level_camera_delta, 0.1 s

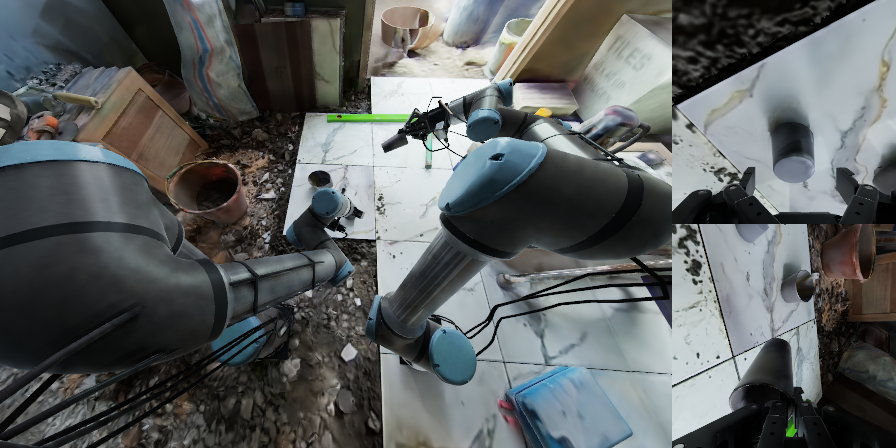R 254 531 646, -71 63 30, -60 -77 20, 8. L 47 681 385, 25 87 43, -87 0 50, 82. Camera 758, -1 91 42, 100 1 0

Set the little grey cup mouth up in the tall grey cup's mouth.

R586447436515483479492 L500500500500500500500
